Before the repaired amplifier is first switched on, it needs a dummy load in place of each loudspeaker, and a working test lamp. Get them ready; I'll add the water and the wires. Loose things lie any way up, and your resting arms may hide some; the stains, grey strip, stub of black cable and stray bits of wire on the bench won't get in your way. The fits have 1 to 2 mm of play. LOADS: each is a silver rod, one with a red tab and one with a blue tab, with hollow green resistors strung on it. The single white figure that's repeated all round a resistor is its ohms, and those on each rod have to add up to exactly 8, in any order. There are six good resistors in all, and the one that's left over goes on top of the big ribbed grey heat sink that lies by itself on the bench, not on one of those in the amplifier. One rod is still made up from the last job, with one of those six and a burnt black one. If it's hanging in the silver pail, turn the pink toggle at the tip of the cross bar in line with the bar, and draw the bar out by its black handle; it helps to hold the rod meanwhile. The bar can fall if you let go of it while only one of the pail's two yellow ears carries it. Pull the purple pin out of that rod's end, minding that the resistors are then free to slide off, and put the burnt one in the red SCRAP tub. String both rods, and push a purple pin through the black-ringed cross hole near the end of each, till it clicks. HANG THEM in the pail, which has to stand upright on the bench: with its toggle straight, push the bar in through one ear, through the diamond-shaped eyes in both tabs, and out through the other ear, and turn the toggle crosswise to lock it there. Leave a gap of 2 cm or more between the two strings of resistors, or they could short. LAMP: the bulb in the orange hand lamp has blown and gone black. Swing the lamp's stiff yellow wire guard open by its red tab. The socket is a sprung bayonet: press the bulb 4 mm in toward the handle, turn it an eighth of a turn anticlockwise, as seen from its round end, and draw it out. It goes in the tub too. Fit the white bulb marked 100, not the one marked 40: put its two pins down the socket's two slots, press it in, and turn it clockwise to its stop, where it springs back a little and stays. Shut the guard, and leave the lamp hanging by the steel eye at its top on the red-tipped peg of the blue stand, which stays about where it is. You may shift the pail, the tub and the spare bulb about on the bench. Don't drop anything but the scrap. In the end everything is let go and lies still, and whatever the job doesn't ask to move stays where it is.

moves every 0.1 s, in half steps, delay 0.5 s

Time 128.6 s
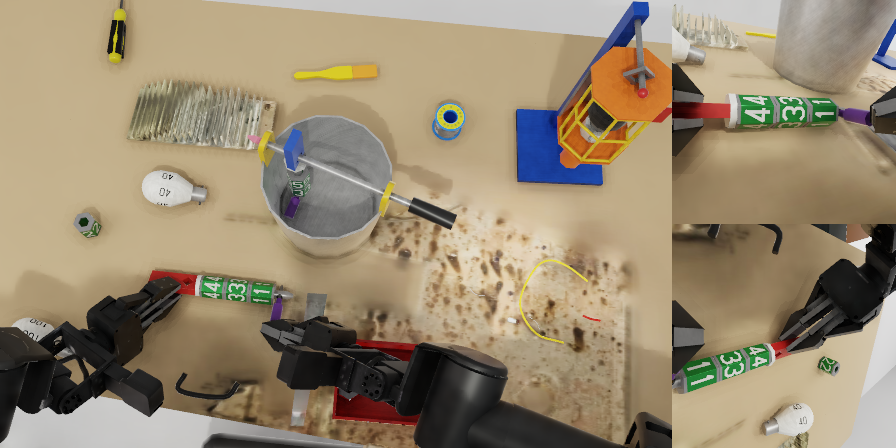C574 R482764289425555537525471592000e596707232 L446769304557549565492583444012e377669241

R496480466502498502500
R513462473498496502540
R535452491494494499540
R557428524493494495534
R571414539493496495516
R579406552493498495506e552450506
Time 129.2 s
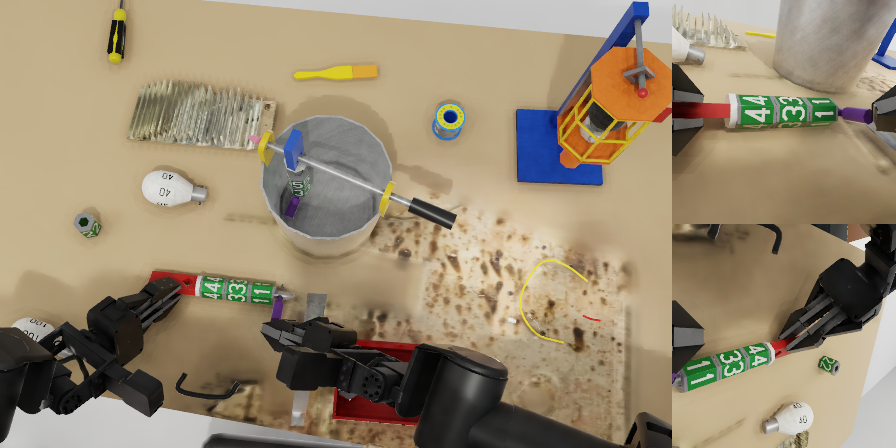C574 R482762288425555538525471592000e597706232 L446769304557549565493583444012e377669241

R585410551491498494500e547448503
R588410554491500496500
R593414558491500494500
R595420561491502494500
